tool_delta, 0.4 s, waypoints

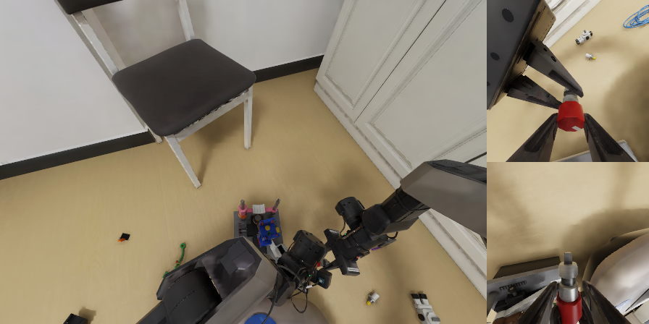R 237 631 23, -44 84 -32, 8 -31 -95, 34. L 205 626 23, 57 80 18, -26 38 -89, 30. Camera 823, 0 86 51, 100 0 0

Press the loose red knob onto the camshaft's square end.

R512491454504505497499 L502495498501501500484
